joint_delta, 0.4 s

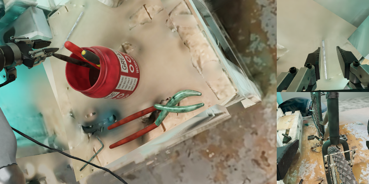R joints -100 62 72 132 41 -32 -25, 423 -333 230, 92 26 -28, 26 -97 -3, 100. L joints 2 -56 -44 -30 -108 -14 -82, 623 604 37, 31 -7 -95, 61 78 14, 25. Camera 457 -8 689, 5 47 -88, 1 -88 -47

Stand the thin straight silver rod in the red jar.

L474506499542500499504499
